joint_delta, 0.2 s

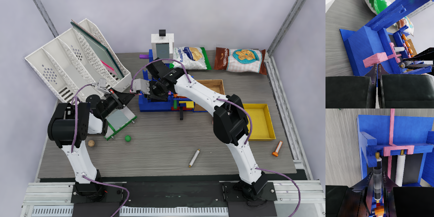R joints 42 130 117 -47 -9 -50, 403 62 111, 25 45 -86, 96 0 28, 12. L joints -1 112 33 73 37 -46, 417 182 106, 80 -60 -8, -34 -55 76, 0. Camera -140 21 964, 49 2 -87, -1 -100 -2

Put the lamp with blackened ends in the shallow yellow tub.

R522404362638581460488 L500505510494506501500
